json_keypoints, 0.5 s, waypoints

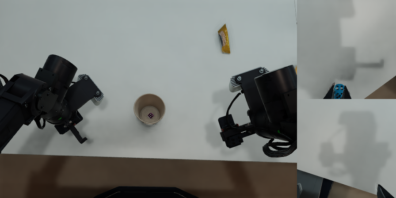R 258 -211 164, 21 7 -97, 33 -94 1, 86. L 275 199 69, 2 -3 -100, -77 -63 0, 11. Camera 144 2 789, 24 0 -97, 1 -100 0
{"right": {"points": [232.2, -219.6, 280.6, 240.4, -161.2, 163.4, 275.4, -261.6, 164.0]}, "left": {"points": [272.3, 202.7, 189.3, 263.3, 189.3, 69.4, 287.2, 208.8, 69.3]}}

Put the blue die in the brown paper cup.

{"right": {"points": [232.1, -219.6, 280.4, 240.0, -160.5, 163.2, 275.4, -262.0, 163.7]}, "left": {"points": [276.0, 34.0, 248.0, 280.5, 10.3, 129.7, 299.2, 28.3, 129.7]}}
